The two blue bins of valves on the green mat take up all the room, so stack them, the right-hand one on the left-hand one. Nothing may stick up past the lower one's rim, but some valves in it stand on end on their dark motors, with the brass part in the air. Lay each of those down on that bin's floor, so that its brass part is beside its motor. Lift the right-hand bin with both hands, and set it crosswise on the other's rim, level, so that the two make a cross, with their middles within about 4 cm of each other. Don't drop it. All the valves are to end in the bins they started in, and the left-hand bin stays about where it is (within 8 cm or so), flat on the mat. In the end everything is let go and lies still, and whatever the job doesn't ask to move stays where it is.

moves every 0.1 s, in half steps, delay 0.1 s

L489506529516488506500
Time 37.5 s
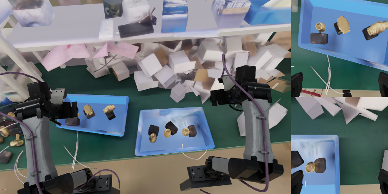C557 R587664357498589545600498507090 L405665338495589544599501510090

L478510556529474509500
L476532578543464512495
L475536588553456513495
L479546592559452514494
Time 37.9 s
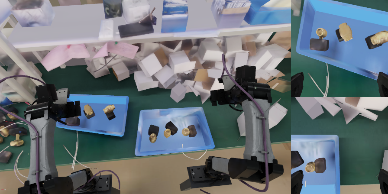C557 R587664357498589545600498507090 L405674345489586550598502518087

L478544598563450514500
L480548601565450514494
L482550599565450514500
L485552591557456512495
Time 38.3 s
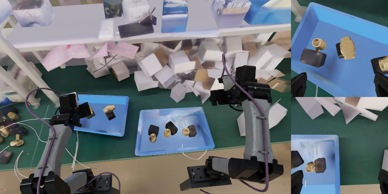C557 R587664357498589545600498507090 L406691355474574562594503535079

L488558581549460511500
L492556558533470509500
L498556538520480506500
L496524524516486504500
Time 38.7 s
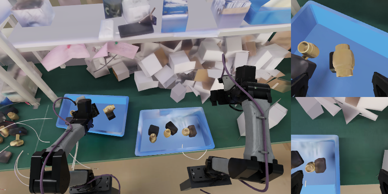C557 R587664357498589545600498507090 L408708364463565566588503547076

L490500515514490503500
L489484511512490503500
L491486507510492503500
L492490503506492503500
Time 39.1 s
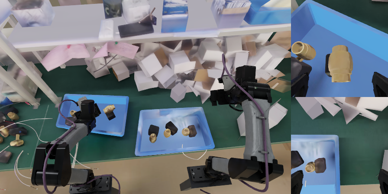C557 R587664357498589545600498507090 L408711367460562567587502549076

L494492501504494502500
L494494501504494502500
L494494501504494502500
L494494501504494502500
L494496499504494502500
L494496499504494502500
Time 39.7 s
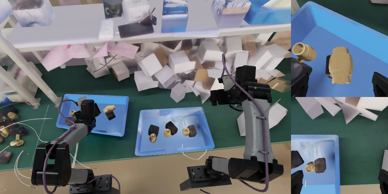C557 R587664357498589545600498507090 L408710367460562568587502550076

L496496500
hold
hold
hold
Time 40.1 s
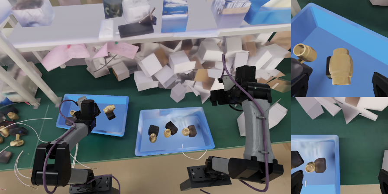C557 R587664357498589545600498507090 L408710367459561568586502551076

L496500500
hold
hold
hold
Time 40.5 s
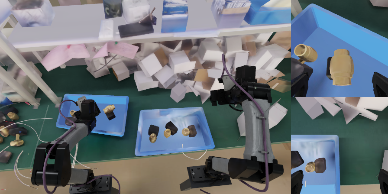C557 R587664357498589545600498507090 L407710367458560568586502552076

hold
L495522510
L490542519
L483564530
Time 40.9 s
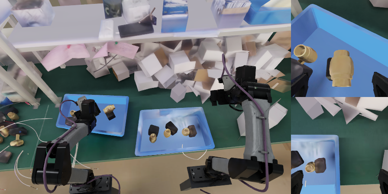C557 R587664357498589545600498507090 L407711368457560568585502552076

L480570536
L478558538504502498495
L482546540506504499495
L491520531508506499494
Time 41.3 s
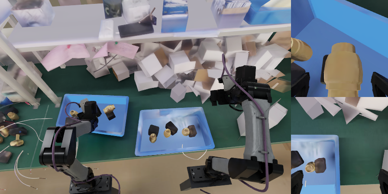C557 R587664357498589545600498507090 L404724371456563564584504554072

L498502524508508501494
L500486518508508501494
L501488514504506500494
L501494508500506500494
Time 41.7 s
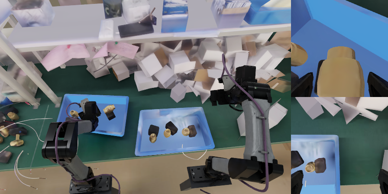C557 R587664357498589545600498507090 L403726374456561567584502553064

L499496506500506500494
L499496506500506500494
L501496506500506498494
L499498506500504498494
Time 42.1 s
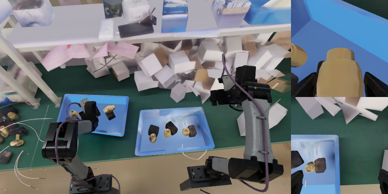C557 R587664357498589545600498507090 L403726374456560567585502553055

L499498506500504500494
L500498504500504500494
L500498504500504500494
L500498504498504500494
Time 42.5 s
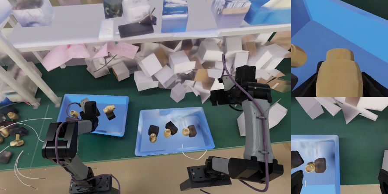C557 R587664357498589545600498507090 L404726374457560567585502553046

L500498504498504500494
L500498504498504500494
L500498504498504500494
L500498504498504500494
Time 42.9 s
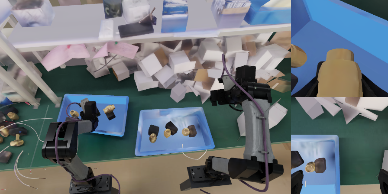C557 R587664357498589545600498507090 L403726374456560567585502553038

L500498504498504500494
L500498504498504498495
L500498504498504500495
L501480486485496490507
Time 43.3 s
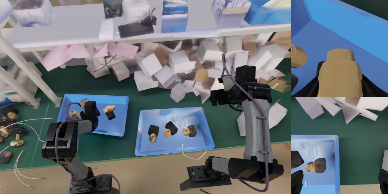C557 R587664357498589545600498507090 L403726374457560567585502553037

L501462468472486483500
L513454449457476470500
L524444436452468461500
L530446445454468455500
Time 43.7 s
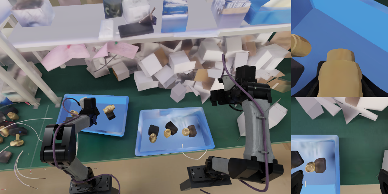C557 R587664357498589545600498507090 L405724371460575553582504556037

L533454453457468451500
L530480461457474449500
L522508464451480447500
L507544467445484444500
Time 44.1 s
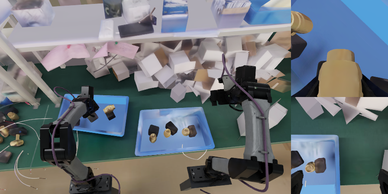C557 R587664357498589545600498507090 L409717368475591531576499565037

L501560470443490444500
L489556491452494453500
L481544510464498462500
L476540520478500478500
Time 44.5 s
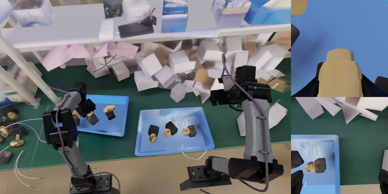C557 R587664357498589545600498507090 L406727368497600506570498571037

L469550525489500491500
L474554520494500497500
L481558514494500497500
L492542501492500497500
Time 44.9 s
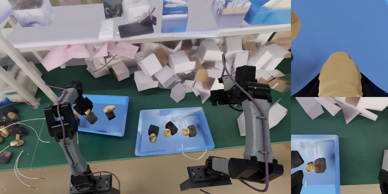C557 R587664357498589545600498507090 L400734374502600502569497572037

L499524494492500497500
L501522488490500497524
L501522490492500499524
L501518490492500499514
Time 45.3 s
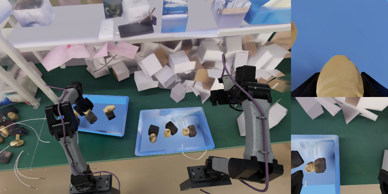C557 R587664357498589545600498507090 L400736375503600502569497572053

L501508490494500499500
L501506490494500499500
L501506488494500499500
L501506488494500499500
L501506488492500499500
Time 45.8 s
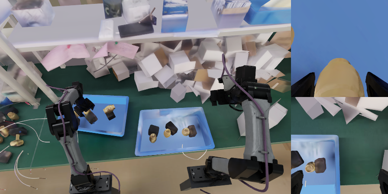C557 R587664357498589545600498507090 L400737375503600502569497572060

L501506486492500499500
L501506486492500499500
L501506486492500499500
L503506486492500499500
L503506486492500499500
L501506486492500499500
L501506486492500499500
L501506486492500499500
L501506486492500499500
L501506486492500499500
L501506488494500499500
L501502492
L500500496
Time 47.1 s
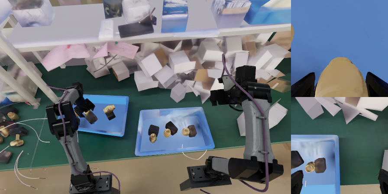C557 R587664357498589545600498507090 L400738374503600500569498572060

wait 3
L504474484492500499500
L507450471486500497500
L507406475488502497500
L506374480492504497500
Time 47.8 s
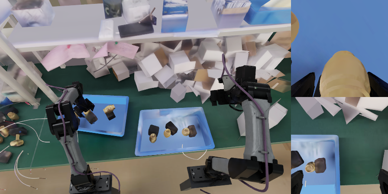C557 R587664357498589545600498507090 L400735372504600496569500572060

L510344505514520497500
L516328524534534497500
L533348529559560496500
L551374537577578496500
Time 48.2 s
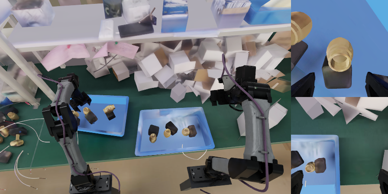C557 R587664357498589545600498507090 L400713375504600505578494562060

L564412524581590494500
L568434525583592494500
L570446527585592494500
L568446527587592495500
